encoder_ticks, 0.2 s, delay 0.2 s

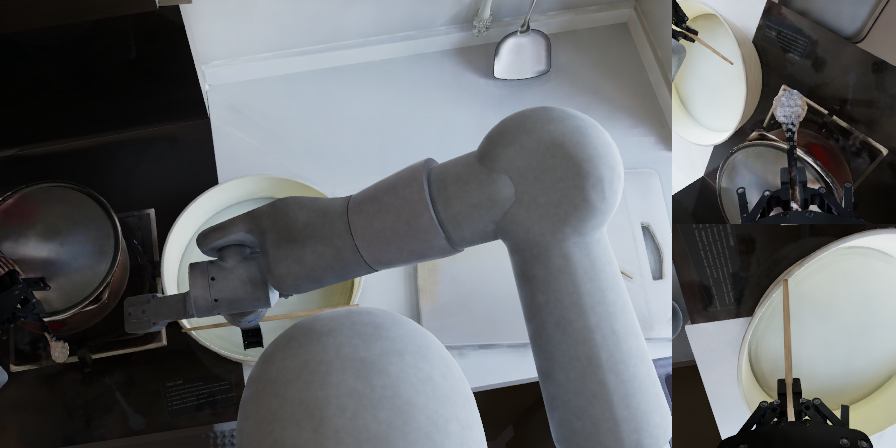R joints 114 -8 -118 -93 113 59 -8, 325 97 126, 17 0 -99, 99 0 17, 5. L joints -131 84 134 -92 -17 -57 -72, 352 363 210, 8 -47 -88, -48 76 -45, 7. Camera -37 40 1196, 41 -6 -91, -15 -99 0
3345,1956,705,988,3335,2723,1962,5,554,3005,3576,996,1859,1401,1234,7

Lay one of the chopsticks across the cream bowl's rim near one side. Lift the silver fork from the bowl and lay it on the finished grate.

3311,1933,683,1007,3332,2702,1943,0,554,3005,3576,996,1859,1401,1234,0
